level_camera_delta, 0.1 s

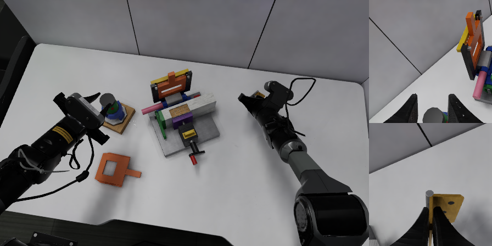R 216 774 401, -4 66 75, 86 41 -30, 3. L -202 611 308, 38 44 81, 68 46 -57, 28. Camera 870, 0 92 38, 100 0 0

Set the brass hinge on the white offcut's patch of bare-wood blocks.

R493481495493516517497 L510491512516512516499
